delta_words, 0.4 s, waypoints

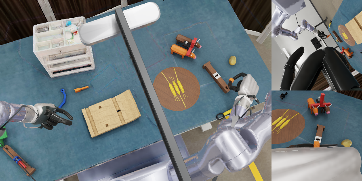R 411 1153 480, -53 58 62, 70 -12 70, 11, tips -11 99 106, -30 107 138, -31 74 86, -43 74 67, -58 71 57. L -235 1014 266, 98 19 -1, -16 84 51, 53, tips 24 89 126, 45 129 145, 34 77 77, 47 83 63, 62 81 51. Camera 1262, 0 94 35, 100 0 0

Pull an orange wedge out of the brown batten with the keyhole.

R left 4 up 7 away 3 tipaway 1 ccw 13 tipright 11 close 11t500500501i500501500m500500500 L right 0 open 4i500499500
